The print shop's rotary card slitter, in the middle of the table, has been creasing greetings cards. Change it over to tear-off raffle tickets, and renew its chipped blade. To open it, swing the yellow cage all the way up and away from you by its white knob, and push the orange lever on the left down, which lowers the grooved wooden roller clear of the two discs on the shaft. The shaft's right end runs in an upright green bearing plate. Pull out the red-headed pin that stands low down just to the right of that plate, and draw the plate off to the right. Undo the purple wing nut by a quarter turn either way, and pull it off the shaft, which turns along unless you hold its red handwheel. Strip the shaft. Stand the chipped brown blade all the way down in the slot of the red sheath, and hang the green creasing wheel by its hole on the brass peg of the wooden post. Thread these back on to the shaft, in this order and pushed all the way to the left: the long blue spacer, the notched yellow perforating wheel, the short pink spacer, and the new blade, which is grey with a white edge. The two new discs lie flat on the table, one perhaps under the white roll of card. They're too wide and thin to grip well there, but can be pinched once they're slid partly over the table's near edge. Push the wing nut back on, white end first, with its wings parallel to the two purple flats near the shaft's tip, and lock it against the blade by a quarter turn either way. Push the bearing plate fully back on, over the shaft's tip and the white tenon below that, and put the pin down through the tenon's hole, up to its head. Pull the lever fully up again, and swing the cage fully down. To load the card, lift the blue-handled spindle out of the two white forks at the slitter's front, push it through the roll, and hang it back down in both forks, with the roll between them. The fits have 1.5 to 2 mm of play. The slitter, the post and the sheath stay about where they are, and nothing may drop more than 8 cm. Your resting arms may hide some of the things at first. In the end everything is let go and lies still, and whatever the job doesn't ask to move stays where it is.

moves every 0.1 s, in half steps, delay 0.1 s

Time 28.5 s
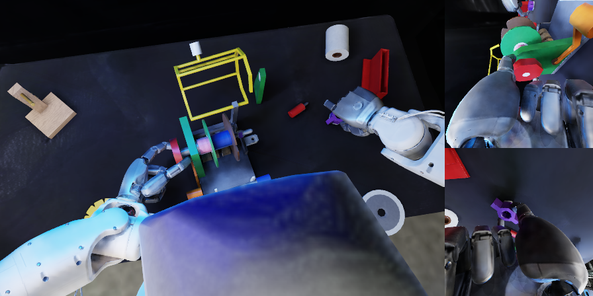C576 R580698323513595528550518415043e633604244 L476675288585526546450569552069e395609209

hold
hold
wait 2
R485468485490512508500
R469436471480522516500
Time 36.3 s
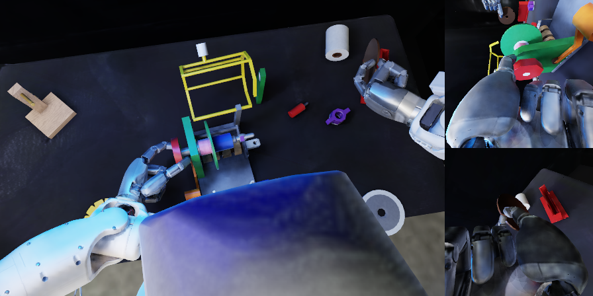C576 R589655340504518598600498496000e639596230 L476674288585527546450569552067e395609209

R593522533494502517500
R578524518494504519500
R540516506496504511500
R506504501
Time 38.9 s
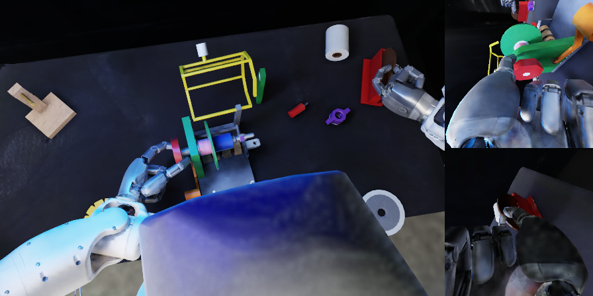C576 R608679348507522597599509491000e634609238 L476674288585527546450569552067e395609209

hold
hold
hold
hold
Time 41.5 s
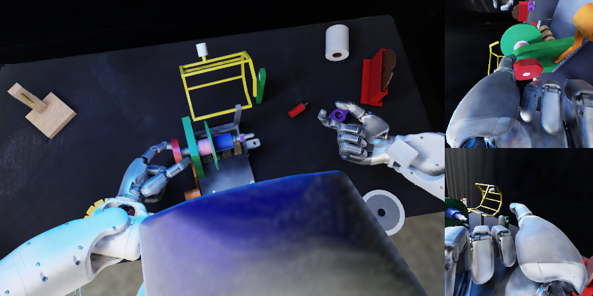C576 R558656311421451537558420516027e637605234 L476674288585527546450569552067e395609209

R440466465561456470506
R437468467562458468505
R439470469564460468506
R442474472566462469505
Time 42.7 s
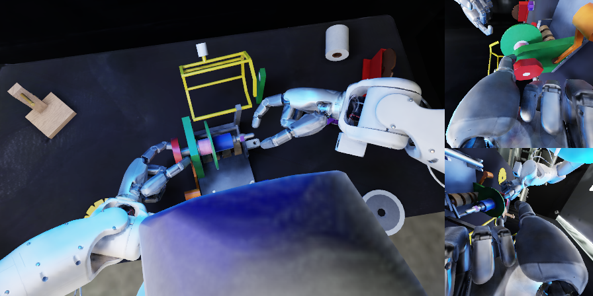C576 R519648294431555453520452415048e630607248 L476674288585527546450569552067e395609209

R443546507566472469500e458510557
R446558515564474464500
R454564517550482467500
R461562521539486471500
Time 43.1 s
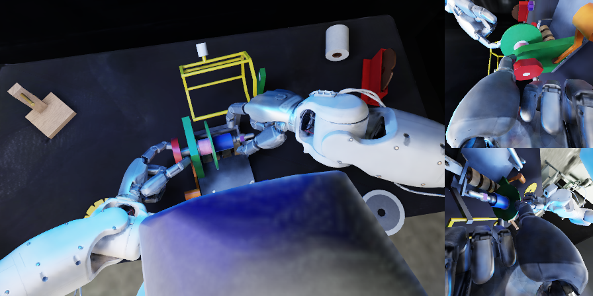C576 R508660296458588478531491405048e621611259 L476674288585527546450569552067e395609209

R479534512520492484500
R492504500
hold
hold
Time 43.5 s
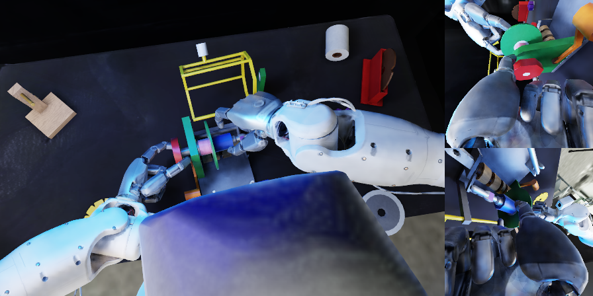C576 R504666298468594487535500406048e614614264 L476674288585527546450569552067e395609209

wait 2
R495526497
R485550495
R487538493
R491520494
R496510499500500500460
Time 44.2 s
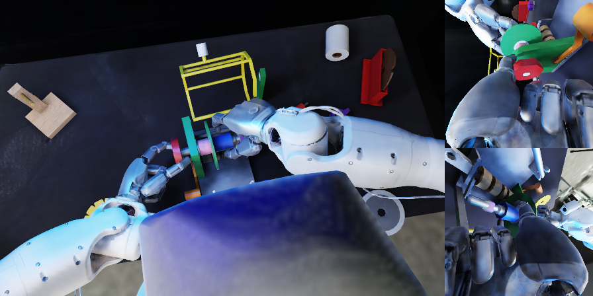C576 R502673297468594488535500406048e612617265 L476674288585527546450569552067e395609209

R498502500500500500460
R500500500502500500472
R500500500500500500472
R500500500500500500472
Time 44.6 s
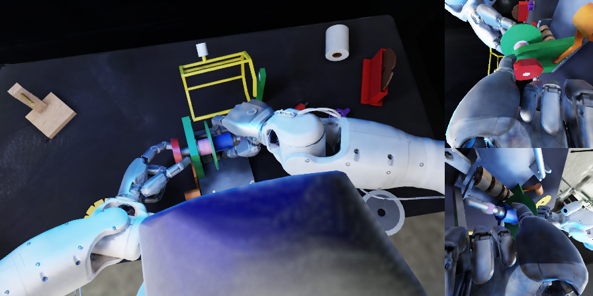C576 R502674297468594488535500406031e612617265 L476674288585527546450569552067e395609209

hold
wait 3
R521500506
R545500511
R564500517
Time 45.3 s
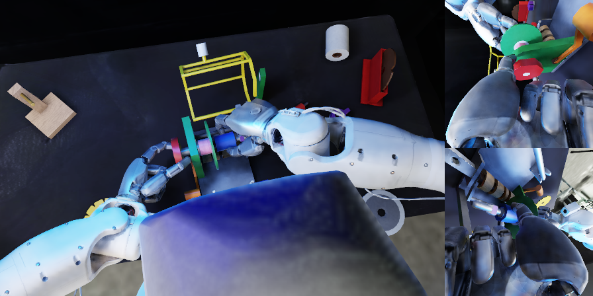C576 R505674298468594488535500406031e614616263 L476674288585527546450569552067e395609209

R576500520
R580500520
R578500520
R582514519498498500490
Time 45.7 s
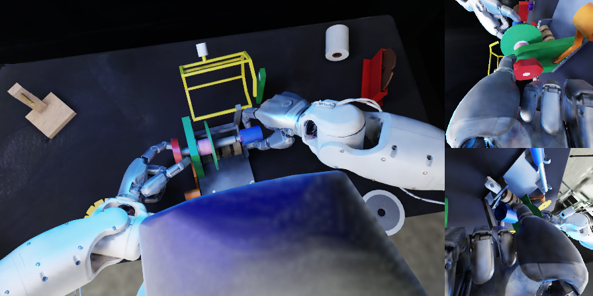C576 R521674302468594488535500406031e624611256 L476674288585527546450569552067e395609209

R588528520496496499490
R577562514498496500490
R566592507502494498490
R540586496500492498490
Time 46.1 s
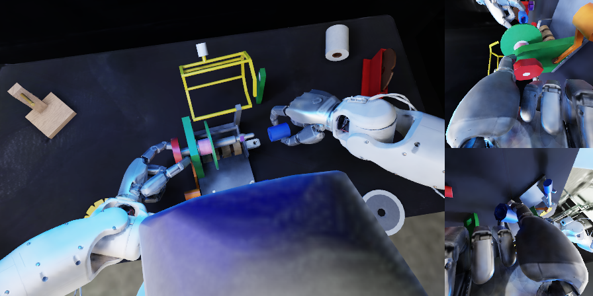C576 R538684306469594486538499408031e629608250 L476674288585527546450569552067e395609209

R516572493500490502490
R505554497502494502490
R500538498
R498518498
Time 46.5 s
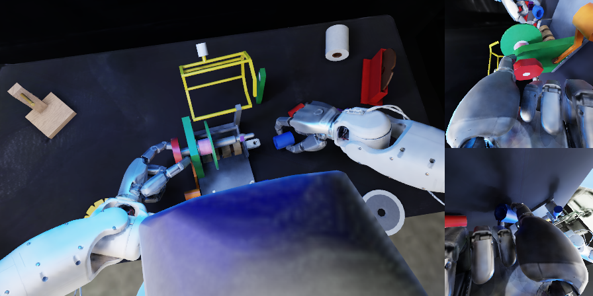C576 R543699305469594486542500409031e627612251 L476674288585527546450569552067e395609209

R498504498
hold
hold
R498500500498498500524 L500502500500500498527
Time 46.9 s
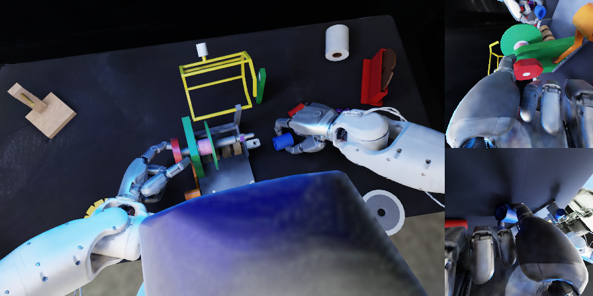C576 R543700305470594486542500409031e626613251 L476674288585527546450569552067e395609209

R498500500498498500524 L500502500500500498527
R500500498500500500518 L502498498500500500512
L504496499
hold
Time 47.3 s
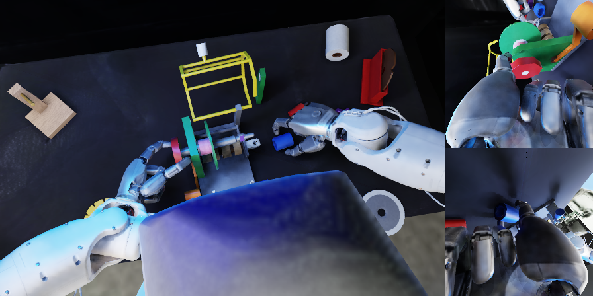C576 R542700305470594485543500410049e626613251 L475675288584527547449569551087e395609209

hold
hold
R513468505 L471482490507506507500
R525436509 L441464480515510517500
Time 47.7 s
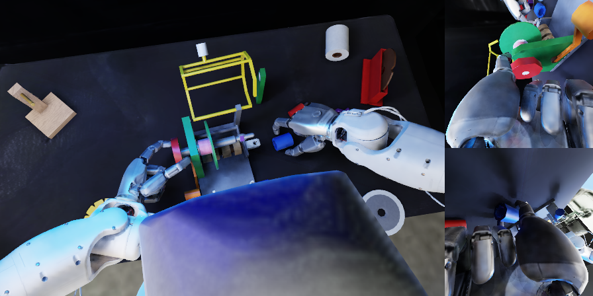C576 R543699305470594485543500410049e627612251 L474674287584527546449568553087e395608208

R535430507 L456452505531524537500
R542434503 L486444530544536554500
R544436503 L505448527548542553500
R545436501 L512454519547548548500
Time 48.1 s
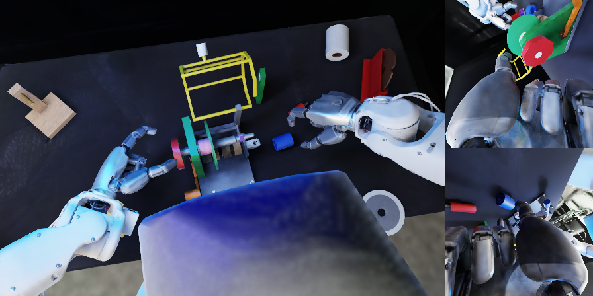C576 R551684306470594485543499410049e632605245 L469663289583542537448534579087e392600202

R526464501 L520464510546552546495
R506492501 L525468505546556546495
L533474501542558545485
L538478495540558545487
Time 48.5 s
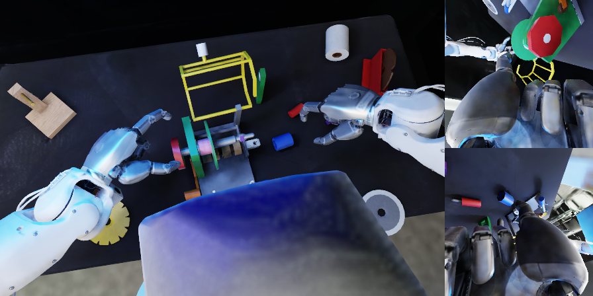C576 R555678307470594485543500410049e635601241 L474656291576562521483487598081e392598204

L543484490537560546482
L543488488535560548486
L548492487533560550480
L549496488530560551486
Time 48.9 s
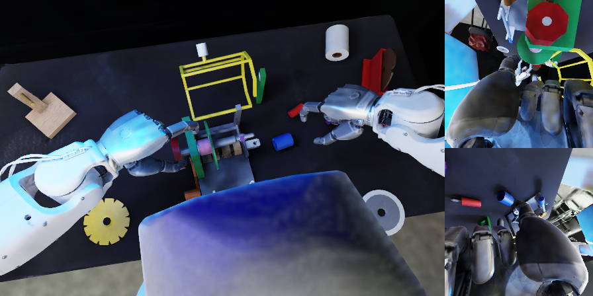C576 R555678306470594485543500410049e635601241 L483653288555583510538465586050e393598212

L549500490532560552481
L549504492532558553486
L544510503534554554495
L540514516538554555500
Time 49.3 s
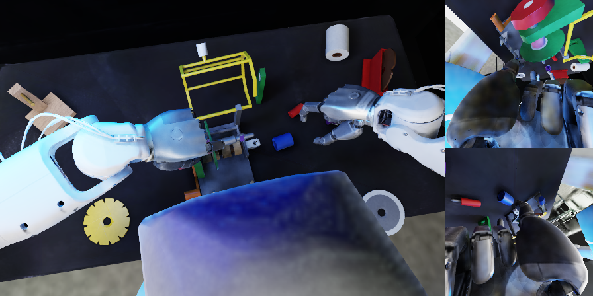C576 R555678306470594485543500410049e635601241 L493654286522597514583474549025e398597226

L522508511520530531500
L508500500503506505500e507486514
Le500490502
hold
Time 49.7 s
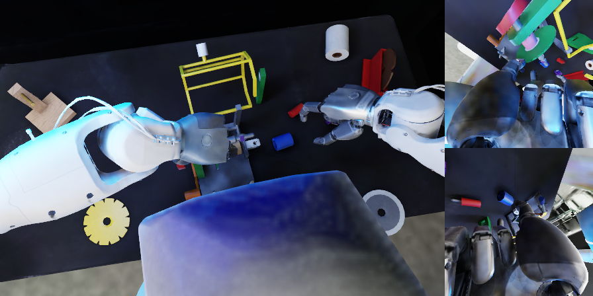C576 R555678306470594485543500410049e635601241 L496656288507597524594486531025e402594236

hold
hold
hold
hold
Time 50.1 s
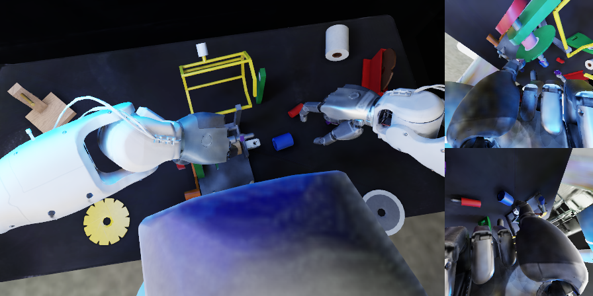C576 R555678306470594485543500410049e635601241 L497656288507597524594486531024e403594237

L498522508
L497546516
L498536512
L498520508e509478516
L499510504500500500477e507474514
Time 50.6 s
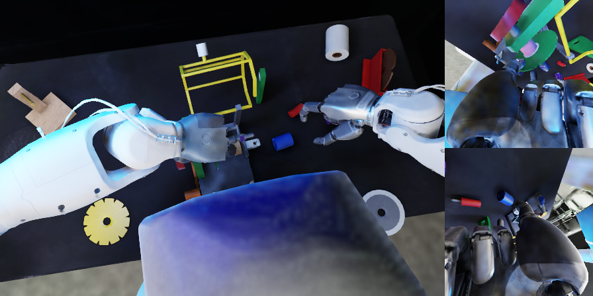C576 R555678306470594485543500410049e635601241 L496663290507597524594486531024e404595238

L502500502502500500477
hold
hold
hold
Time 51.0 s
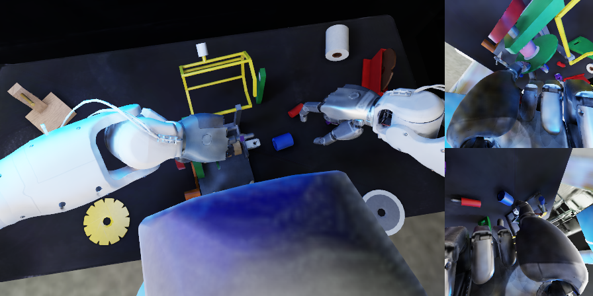C576 R555678306470594485543500410049e635601241 L496663290507597524594485531002e405592240

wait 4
L515500505
L531500508
L541500510
L547500512e536482544
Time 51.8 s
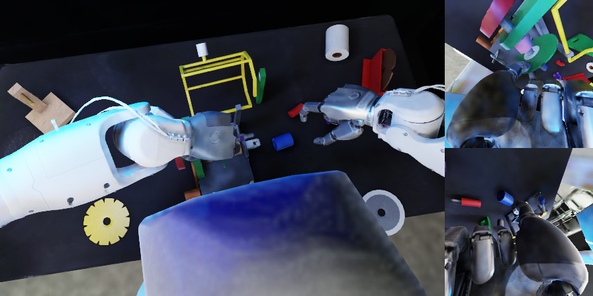C576 R555678306470594485543500410049e635601241 L501663292507597524594485530002e407592243

L543500511e537478540
L539500510
L531500508
L523500507
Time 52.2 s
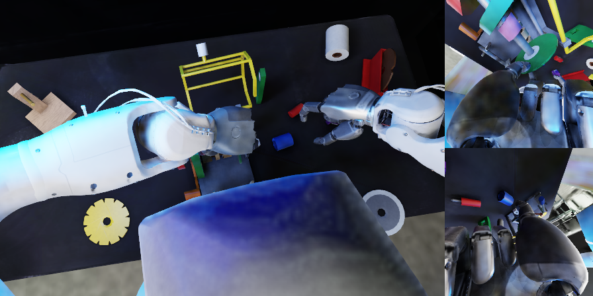C576 R555678306470594485543500410049e635601241 L510664294507597524594485530002e414590251

L524500505
L524500505e523488519
L533500507e530488522
L541500508
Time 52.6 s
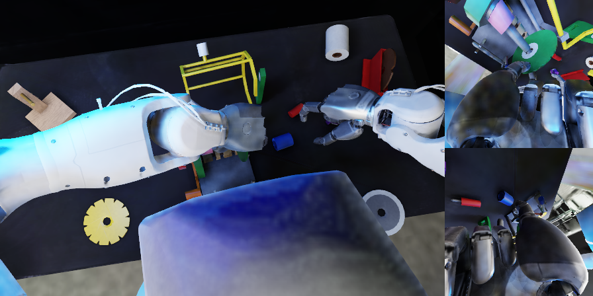C576 R555678306470594485543500410049e635601241 L515664296507597525594486531002e419589255

L545500509
L549500510
L546478497
L540458482
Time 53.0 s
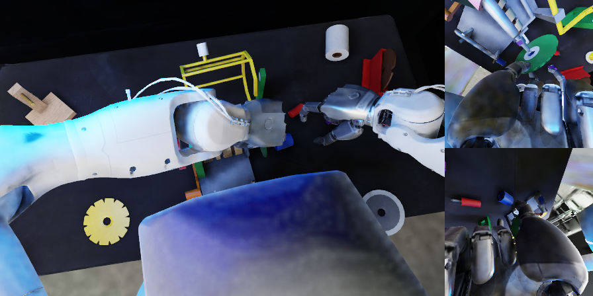C576 R555678306470594485543500410049e635601241 L524663297507597524594486531002e426589259

L526432464
L512414449
L471414463497488493500
L437422477497478487500
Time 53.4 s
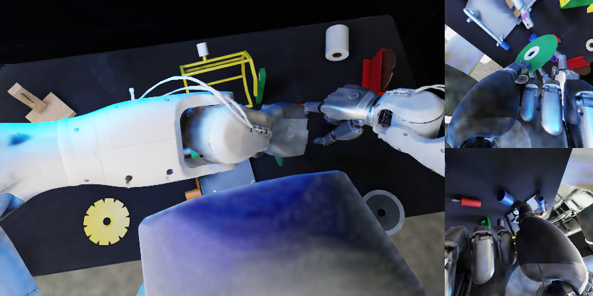C576 R555678306470594485543500410049e635601241 L528647289508597524594485532002e424584257

L405448503497470485500
L385472521498464481500e406502401
L378480528496462481500
L377482530496462481500
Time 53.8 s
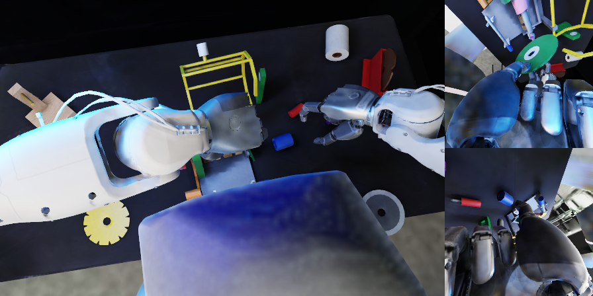C576 R555678306470594485543500410049e635601241 L507637290514596524581475553002e405583239

L378488528496462479500
L378492526494460478500
L379502524495456476500
L379510524495452474500
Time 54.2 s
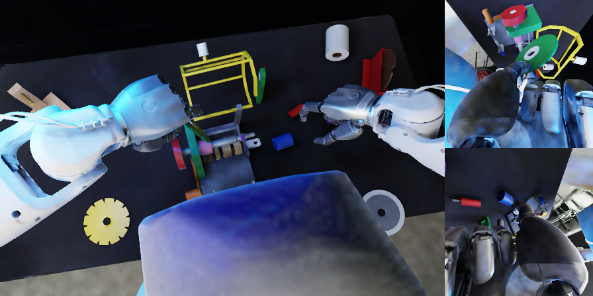C576 R555678306470594485543500410049e635601241 L481635296522594526557466575002e394587216

L381520523493450472500
L381528523493448472500
L381536521493444472500
L384540519494444470500
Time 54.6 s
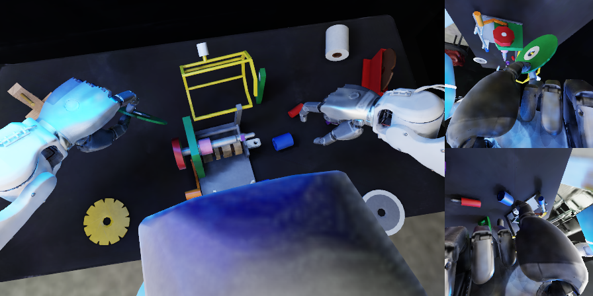C576 R555678306470594485543500410049e635601241 L455640301530590533515462591002e391591198

L386540520494444470500
L388540520494444470500
L386540520494444470500
L386542520494444470500
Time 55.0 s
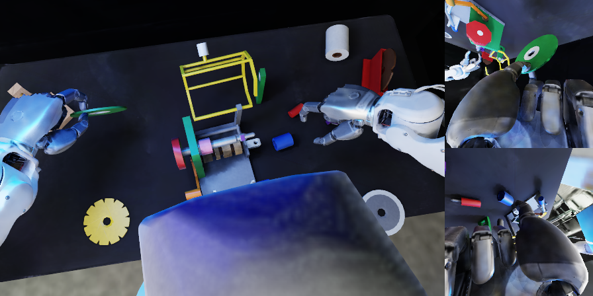C576 R555678306470594485543500410049e635601241 L429649306534584543467468589002e392592192

L390540518494446470500
L396536518493450472500
L409530514494458478500
L420528512496464481500
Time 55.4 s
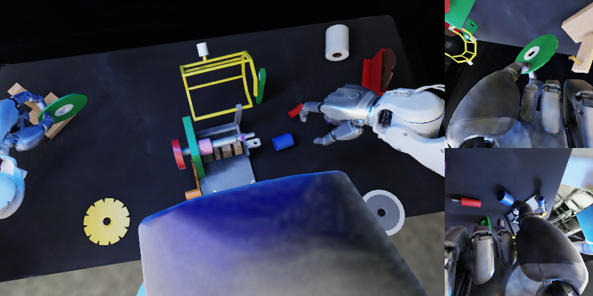C576 R555678306470594485543500410049e635601241 L405657310533579552429484568002e392592194

L424526513497468483500
L426524511497472485500
L460512506498484491500
L494500501
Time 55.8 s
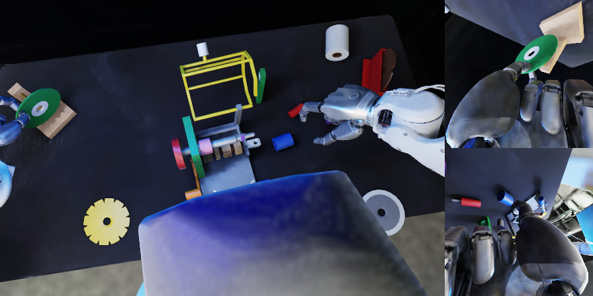C576 R555678306470594485543500410049e635601241 L389662313529577557414495551002e392593198

hold
hold
hold
R470472467491508492500 L486502509497504495500
R441442437483516482500 L474506517492508488500
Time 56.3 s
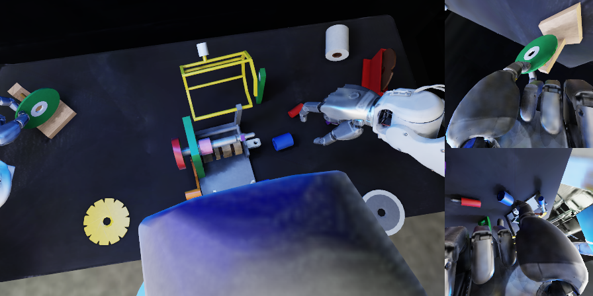C576 R553677305471594484542498409049e635601242 L388663313530577557414496551002e392593199

R427432448484502491500 L475504521495506493500
R418430463485488501500 L477502522
R402444478492486509500 L475504523
R391460492498486512500 L468506526
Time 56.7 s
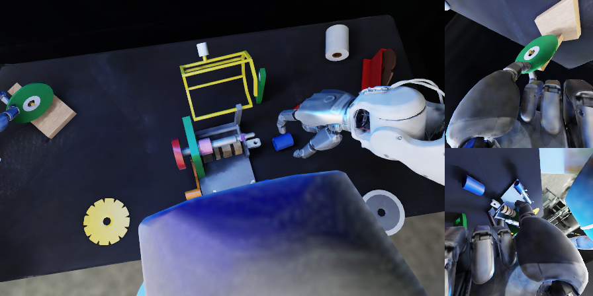C576 R536662294475593473542485411049e632601246 L382663318534577554415501553002e392593204

R386486499504492509500 L475508523
R385506505509502508500 L484510519
R397518503509508504500 L492506509
R410524502512512500500
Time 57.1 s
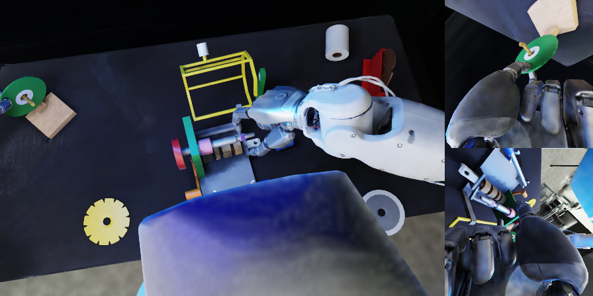C576 R512660295470592476545492411049e621608260 L377665322534577554415501553002e393594210

R420526504512514500500
R426528503512516500500
R459516502506508499500
R490504498e490494508
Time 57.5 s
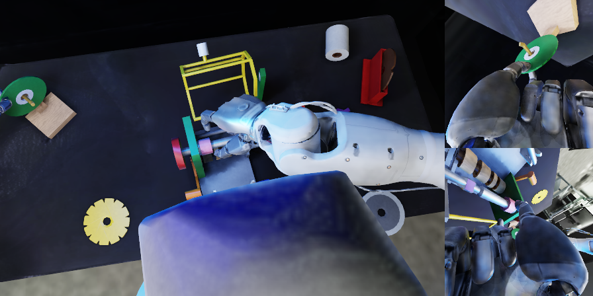C576 R496666296468594487535500407049e609615268 L377665322535577554415501553002e393594210

Re501490504
hold
hold
hold
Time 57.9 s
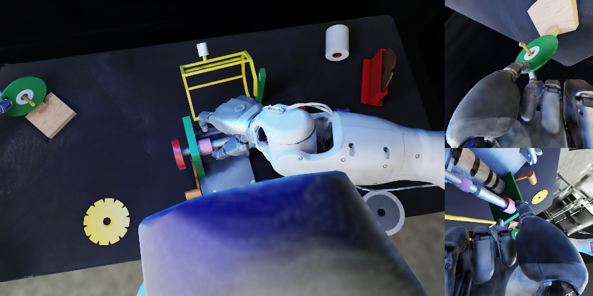C576 R495666296468594487536499407049e607615269 L377665322535577554415501553002e393594210

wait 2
R493522496 L500500500500500500522
R485546493 L500500500500500500522
R485538493 L500500500500500500513
R491522496
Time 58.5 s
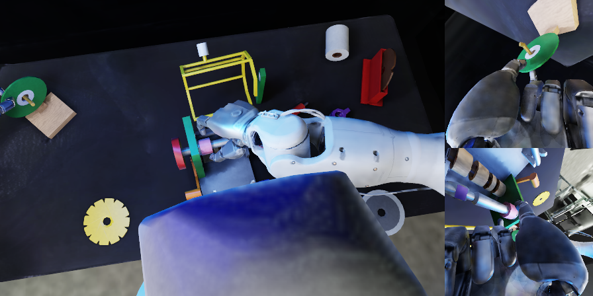C576 R494672295468594487535500406049e606617269 L377665322535577554415501553019e392594210

R496510499502500502460 L491476474
R500502500502500500460 L482450447498502502500
R500500500500500500472 L501474416494506507500
R500500500500500500472 L529506396493510513500
